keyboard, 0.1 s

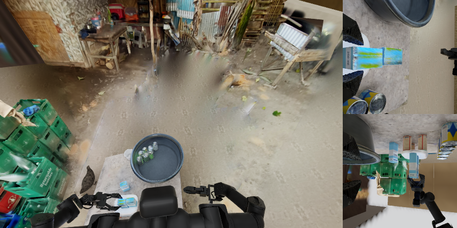R 84 1209 338, -99 9 11, -9 -100 0, 37. L -385 1229 257, 82 57 6, 8 0 -100, 48. Camera 1442, -1 73 68, 100 1 0

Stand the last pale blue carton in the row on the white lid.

L> d1 z9
